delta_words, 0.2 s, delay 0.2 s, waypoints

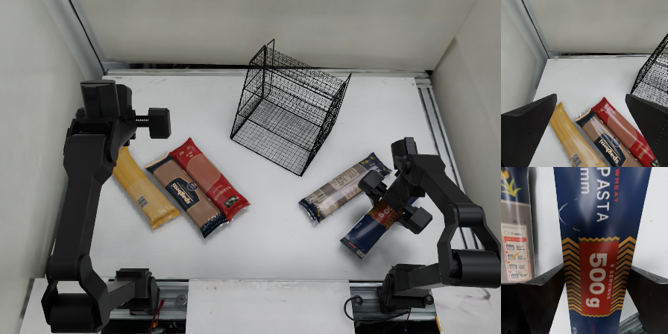R 358 912 377, -1 100 0, 68 0 -73, 59. L -265 655 507, -1 61 79, 100 2 0, 85. Camera 959, 0 87 49, 100 0 0

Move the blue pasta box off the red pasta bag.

R down 19 away 1 tipaway 0 close 18 L right 0
